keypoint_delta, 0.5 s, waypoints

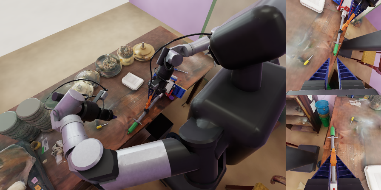R 48 783 460, -43 73 -54, -79 -1 62, 16. L -152 727 322, 47 83 29, 86 -36 -37, 26. Camera 910, 0 85 53, 100 0 0

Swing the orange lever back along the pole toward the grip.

R501511499486498509511498490 L499501500504498498497501501
